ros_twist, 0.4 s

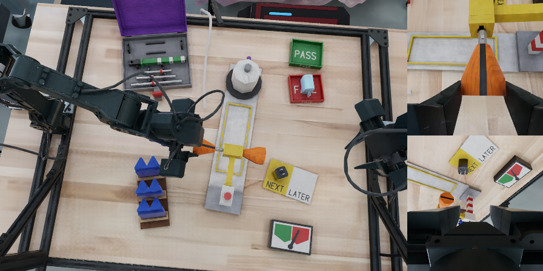R -81 -287 241, -24 52 -82, -91 -42 0, 41. L -56 60 119, -2 -58 -82, -100 7 -3, 42. Camera -258 27 964, 26 2 -97, 8 -100 0

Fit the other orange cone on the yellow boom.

right_twist: {linear: {x: 0.000, y: 0.000, z: 0.000}, angular: {x: 0.00, y: 0.00, z: 0.00}}
right_gripper: {position: 0.042}
left_twist: {linear: {x: 0.002, y: -0.013, z: 0.002}, angular: {x: -0.01, y: 0.02, z: -0.04}}
left_gripper: {position: 0.000}
